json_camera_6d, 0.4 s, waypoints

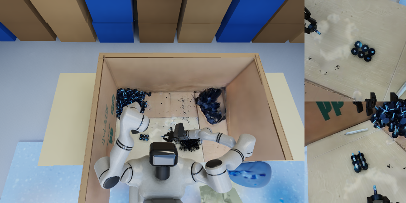R 99 265 1143, -68 24 70, 29 -78 55, 23. L -121 163 1104, -2 37 93, -92 35 -16, 32. Camera 1237, 2 -37 -93
{"right": {"position": [0.099, 0.265, 1.143], "rotation": [-0.677, -0.576, -0.459, 0.291, -0.781, 0.553], "gripper": 0.023}, "left": {"position": [-0.121, 0.163, 1.104], "rotation": [0.382, 0.861, -0.336, -0.924, 0.347, -0.163], "gripper": 0.032}}

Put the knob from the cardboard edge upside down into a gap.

{"right": {"position": [0.051, 0.260, 1.142], "rotation": [-0.266, -0.963, 0.044, 0.662, -0.149, 0.734], "gripper": 0.000}, "left": {"position": [-0.121, 0.163, 1.104], "rotation": [0.381, 0.862, -0.335, -0.924, 0.345, -0.163], "gripper": 0.032}}
